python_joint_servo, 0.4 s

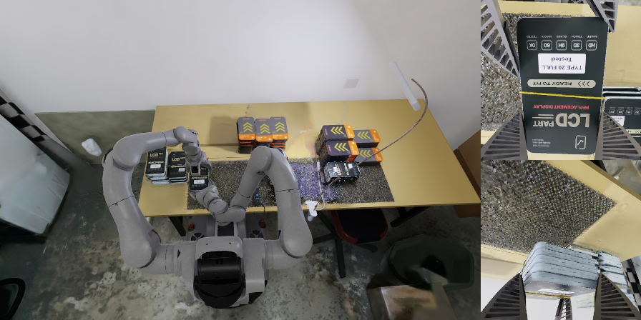R joints 23 4 -146 -132 -59 -51 63, 441 124 143, 70 37 -62, -47 88 -1, 108. L joints -35 24 143 -91 4 -27 -41, 543 131 141, 16 0 -99, -5 100 0, 109. Camera -170 -43 1379, 53 -3 -85, -5 -100 1
right.servo_j([0.397, 0.067, -2.548, -2.307, -1.024, -0.891, 1.104])
right.gripper.move(0.108)
left.servo_j([-0.613, 0.418, 2.493, -1.596, 0.071, -0.473, -0.716])
left.gripper.move(0.109)

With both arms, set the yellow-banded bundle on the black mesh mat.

right.servo_j([0.376, 0.114, -2.623, -2.324, -1.063, -0.987, 1.122])
right.gripper.move(0.102)
left.servo_j([-0.589, 0.394, 2.487, -1.639, 0.062, -0.407, -0.721])
left.gripper.move(0.070)
